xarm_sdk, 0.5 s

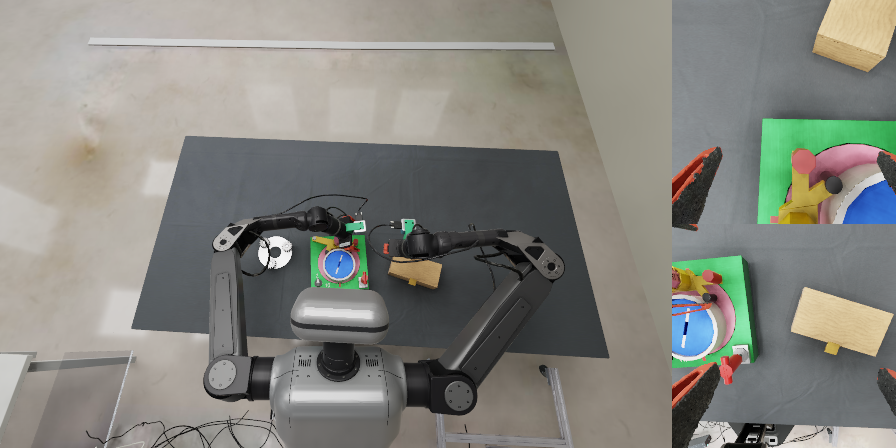R 356 -190 297, 25 -1 -97, -2 -100 0, 97. L 454 -51 145, 5 -57 -82, -100 -8 -1, 97. Camera 78 5 1225, 37 1 -93, 3 -100 0
right.set_servo_cartesian([356.2, -189.7, 296.9, 179.9, -14.7, -1.3])
right.set_gripper_position(850)
left.set_servo_cartesian([454.3, -51.0, 144.5, -179.3, -34.9, -85.8])
left.set_gripper_position(850)

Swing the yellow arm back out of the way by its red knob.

right.set_servo_cartesian([356.2, -189.6, 296.9, 180.0, -14.7, -1.3])
left.set_servo_cartesian([450.7, -49.3, 134.4, -179.7, -34.8, -85.6])
left.set_gripper_position(700)
